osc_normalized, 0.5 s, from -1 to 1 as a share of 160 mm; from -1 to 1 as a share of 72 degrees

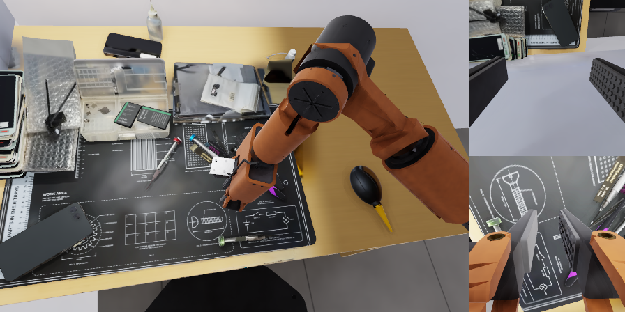R 362 7 71, 5 13 -99, 96 -30 1, 21. L 382 391 339, -3 -1 -100, -100 2 3, 73. Camera 200 88 608, 40 -17 -90, -13 -98 13

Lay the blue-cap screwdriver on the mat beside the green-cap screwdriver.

[0.666, 0.191, 0.045, -0.012, -0.017, -0.332, 0.37, 0.000, 0.000, 0.000, 0.000, 0.000, 0.000, -1.00]
